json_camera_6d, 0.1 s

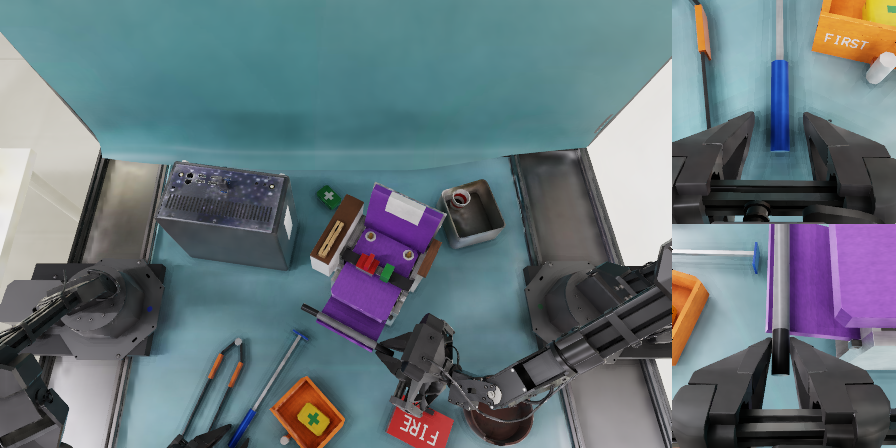R 88 223 717, -68 -5 74, 46 -81 37, 12. L -185 392 751, 43 -34 84, 84 48 -24, 38. Camera 860, 0 -42 -91
{"right": {"position": [0.088, 0.223, 0.717], "rotation": [-0.574, -0.590, -0.568, 0.462, -0.806, 0.370], "gripper": 0.012}, "left": {"position": [-0.185, 0.392, 0.751], "rotation": [0.324, -0.806, -0.496, 0.842, 0.484, -0.236], "gripper": 0.038}}

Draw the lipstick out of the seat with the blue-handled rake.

{"right": {"position": [0.085, 0.223, 0.716], "rotation": [-0.575, -0.593, -0.564, 0.464, -0.804, 0.372], "gripper": 0.006}, "left": {"position": [-0.184, 0.390, 0.757], "rotation": [0.322, -0.805, -0.499, 0.851, 0.477, -0.219], "gripper": 0.000}}
